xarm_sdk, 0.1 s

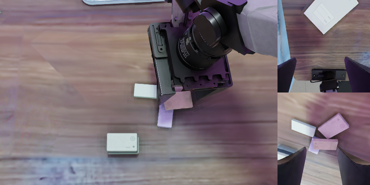R 242 -93 32, 7 26 -96, 19 -95 -24, 55. L 274 359 306, 45 1 -89, 3 -100 0, 87. Camera 0 -28 708, 34 -1 -94, 1 -100 1
right.set_servo_cartesian([242.5, -93.3, 31.6, -165.9, -6.6, 9.8])
right.set_gripper_position(536)
left.set_servo_cartesian([274.3, 359.0, 306.3, 179.8, -26.8, 2.1])
left.set_gripper_position(850)

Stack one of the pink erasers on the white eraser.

right.set_servo_cartesian([245.3, -96.7, 26.8, -167.4, -7.0, 8.9])
right.set_gripper_position(548)
left.set_servo_cartesian([274.4, 359.0, 306.5, 179.8, -26.9, 2.1])
